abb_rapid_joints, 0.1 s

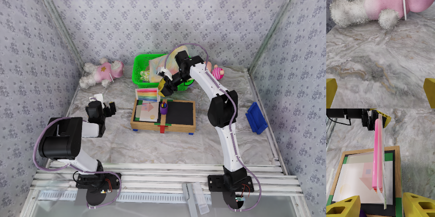R joints 24 135 132 -71 -54 -53, 402 31 181, -17 80 -58, 97 3 -24, 41. L joints 1 89 23 41 -11 -3, 384 356 70, 87 24 -43, 25 -97 -4, 93. Camera -171 -8 869, 56 2 -83, 3 -100 -1
T_ROB_R: MoveAbsJ [24.5,134.8,132.2,-70.6,-54.0,-52.7], vmax, fine, tool0;
T_ROB_R: g_MoveTo 41.3;
T_ROB_L: MoveAbsJ [0.6,89.4,22.7,40.7,-11.4,-3.1], vmax, fine, tool0;
T_ROB_L: g_MoveTo 93.0;

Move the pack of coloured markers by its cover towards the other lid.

T_ROB_R: MoveAbsJ [26.1,132.3,129.4,-63.4,-52.5,-48.6], vmax, fine, tool0;
T_ROB_R: g_MoveTo 40.0;
